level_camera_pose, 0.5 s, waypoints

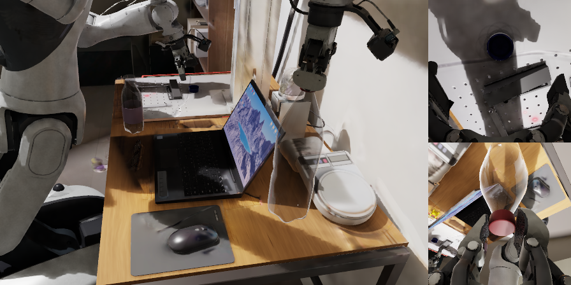R 193 263 624, 0 100 0, -49 0 -87, 32. L -85 535 1326, 33 94 -2, -16 3 -99, 120. Camera 624, 2 54 84, 100 -3 0
R548566406500600500451500413032 L479634582533594498484503401120

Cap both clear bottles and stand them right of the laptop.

R548568406499600502451501413020 L480637581533594498485503401079
